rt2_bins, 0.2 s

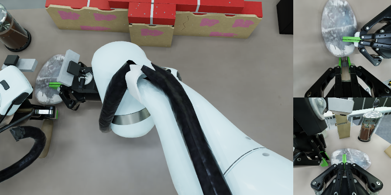R 515 245 42, 18 91 -37, 98 -20 -2, 0. L 439 263 32, 11 -20 -97, -10 -98 19, 23. Camera 300 5 650, 27 0 -96, -5 -100 -1

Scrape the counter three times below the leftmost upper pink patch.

0 137 127 128 128 128 128 254 137 128 128 128 128 128 255
